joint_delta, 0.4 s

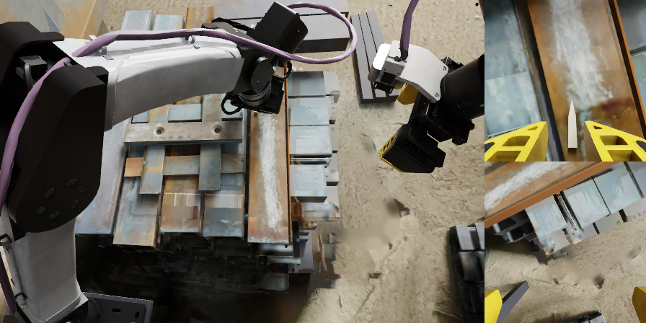R joints 9 89 78 -67 -21 -58, 299 -172 164, 12 38 -92, 94 -34 -2, 93. L joints -35 123 89 -34 -15 -22, 425 38 34, 45 1 -89, -15 -99 -9, 25. Camera 52 -2 554, 41 9 -91, 11 -99 -5

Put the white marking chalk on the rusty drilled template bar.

R500500500500500500501 L500517480550503506499
